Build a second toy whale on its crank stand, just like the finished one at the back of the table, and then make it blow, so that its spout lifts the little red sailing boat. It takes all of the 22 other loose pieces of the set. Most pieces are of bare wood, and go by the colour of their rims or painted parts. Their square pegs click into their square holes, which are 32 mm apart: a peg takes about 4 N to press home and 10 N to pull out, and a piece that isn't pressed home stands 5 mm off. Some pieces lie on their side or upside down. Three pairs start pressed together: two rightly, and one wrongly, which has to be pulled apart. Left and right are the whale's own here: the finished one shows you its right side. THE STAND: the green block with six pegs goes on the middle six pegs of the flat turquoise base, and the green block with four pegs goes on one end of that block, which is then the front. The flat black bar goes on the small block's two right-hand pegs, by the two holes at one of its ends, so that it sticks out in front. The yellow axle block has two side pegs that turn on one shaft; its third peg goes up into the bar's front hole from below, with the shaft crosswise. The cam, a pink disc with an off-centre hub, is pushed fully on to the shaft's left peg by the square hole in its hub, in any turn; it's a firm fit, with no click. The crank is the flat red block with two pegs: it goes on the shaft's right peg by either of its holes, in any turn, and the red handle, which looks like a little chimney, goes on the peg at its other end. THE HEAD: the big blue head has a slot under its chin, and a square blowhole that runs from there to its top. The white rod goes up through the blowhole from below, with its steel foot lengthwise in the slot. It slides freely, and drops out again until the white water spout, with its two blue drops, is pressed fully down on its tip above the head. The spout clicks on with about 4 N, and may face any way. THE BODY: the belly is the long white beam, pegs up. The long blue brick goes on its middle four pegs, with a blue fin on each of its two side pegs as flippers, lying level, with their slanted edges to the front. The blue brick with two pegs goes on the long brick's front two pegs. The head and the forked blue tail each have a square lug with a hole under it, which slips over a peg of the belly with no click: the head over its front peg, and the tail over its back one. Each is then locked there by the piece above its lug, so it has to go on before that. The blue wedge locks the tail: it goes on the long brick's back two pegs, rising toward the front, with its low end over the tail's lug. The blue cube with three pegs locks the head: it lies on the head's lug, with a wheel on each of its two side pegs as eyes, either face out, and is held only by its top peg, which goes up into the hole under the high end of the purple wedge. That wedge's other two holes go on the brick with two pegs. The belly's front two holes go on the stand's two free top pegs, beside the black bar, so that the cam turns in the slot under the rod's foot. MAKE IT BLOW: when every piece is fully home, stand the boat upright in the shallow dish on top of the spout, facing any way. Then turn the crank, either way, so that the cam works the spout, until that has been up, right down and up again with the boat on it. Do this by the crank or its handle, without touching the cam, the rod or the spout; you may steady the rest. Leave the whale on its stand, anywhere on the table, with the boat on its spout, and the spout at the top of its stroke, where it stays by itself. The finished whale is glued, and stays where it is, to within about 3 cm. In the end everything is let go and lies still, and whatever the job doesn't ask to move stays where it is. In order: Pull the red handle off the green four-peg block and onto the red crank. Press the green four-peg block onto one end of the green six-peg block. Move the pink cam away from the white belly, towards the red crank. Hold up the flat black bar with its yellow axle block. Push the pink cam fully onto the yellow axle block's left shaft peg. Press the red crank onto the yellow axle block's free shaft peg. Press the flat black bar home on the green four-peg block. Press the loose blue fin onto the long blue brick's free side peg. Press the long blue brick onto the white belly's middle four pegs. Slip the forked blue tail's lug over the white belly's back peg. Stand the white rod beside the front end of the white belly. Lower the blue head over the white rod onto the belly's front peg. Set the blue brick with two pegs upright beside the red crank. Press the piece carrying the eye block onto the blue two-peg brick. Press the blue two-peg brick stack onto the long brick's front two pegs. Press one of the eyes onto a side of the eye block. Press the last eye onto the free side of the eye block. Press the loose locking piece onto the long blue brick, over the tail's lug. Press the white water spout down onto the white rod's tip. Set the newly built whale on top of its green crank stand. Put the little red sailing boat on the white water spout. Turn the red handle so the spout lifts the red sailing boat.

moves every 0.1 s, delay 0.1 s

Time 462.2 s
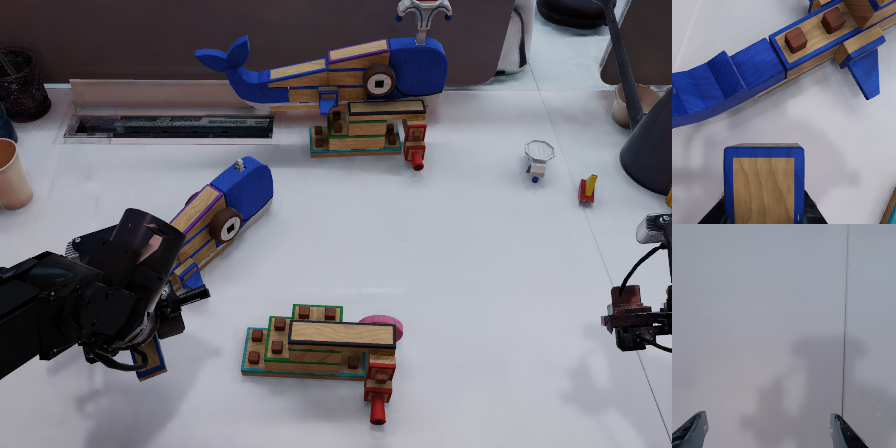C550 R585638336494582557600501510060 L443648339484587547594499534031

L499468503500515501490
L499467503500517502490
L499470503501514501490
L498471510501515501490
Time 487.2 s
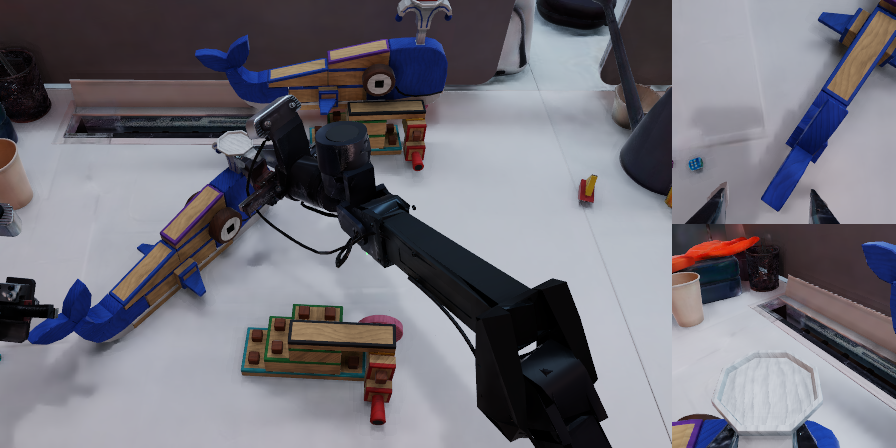C550 R469641399422520559560502580022 L414638336504582557600500492040

R500501500500501500509
R500500500500500500505
R500495501
R500495501
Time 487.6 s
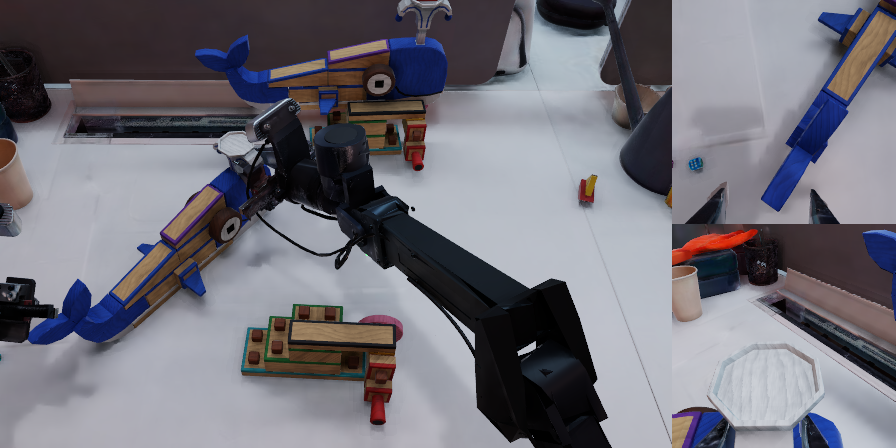C550 R469642399422522559561503579030 L414638336504582557600500492040

R500495501
R509494494 L507500508501503500506
R518493487 L515499517502507500506
R527491483499502500500 L521498526503510499500
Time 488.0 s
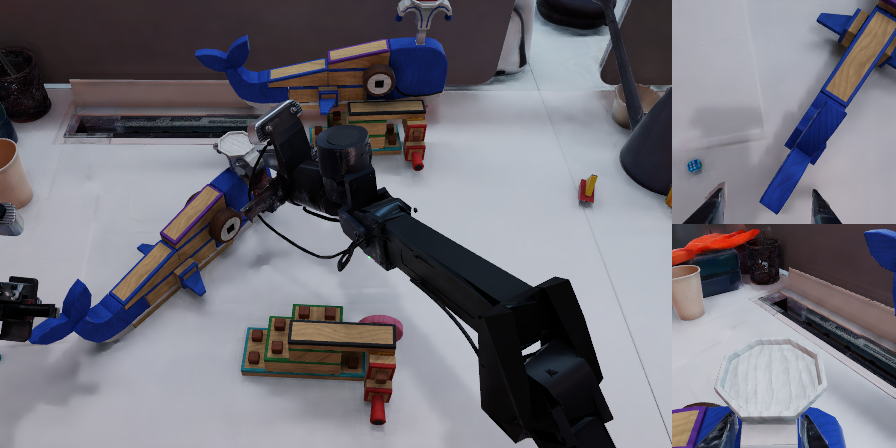C550 R471642396422523558561503580030 L416638338506582557599500489045

R532490482498505499500 L524497530504512498500
R531492483497507498500 L524497529504512498500
R532496484496507497500 L525497529504512499500
R534499484495508497500 L526497529505512499500
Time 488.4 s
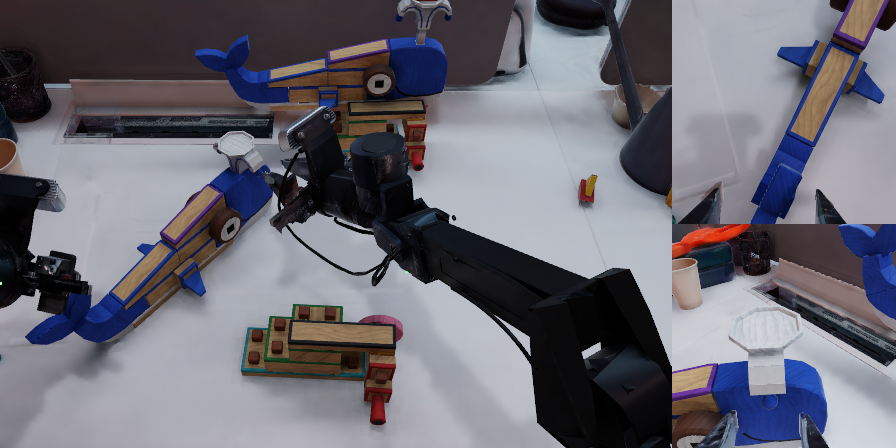C550 R483639389426527562565504576030 L424638349515580559597499476045

R537500484494508497500 L527497530505513498500
R524501490495506498500 L517497520503509499500
R523502489495506498500 L518497521503509499500
R528506484493506497500 L522497525504510499500
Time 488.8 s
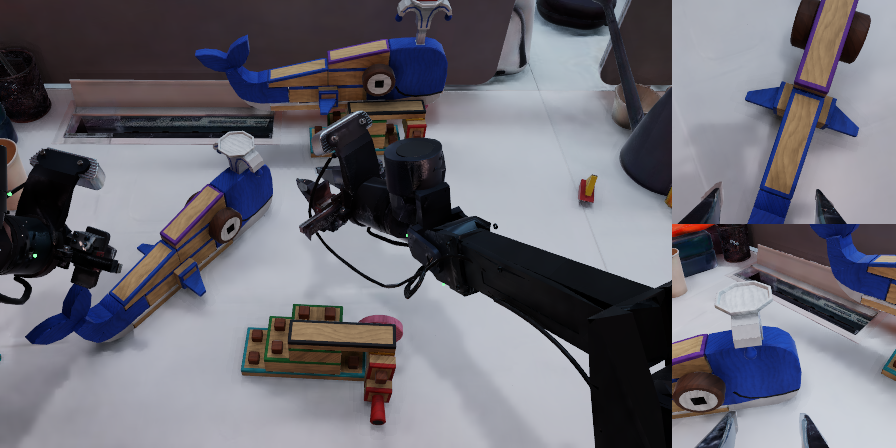C550 R493638384432532566571506570030 L431638358523577559593499464045

R536505482492508496500 L528498529504513498500
R526502490495506497500 L519498519503509498500
R525504489495506497500 L517499519503509499500
R529507484493506497500 L520501522503510499500
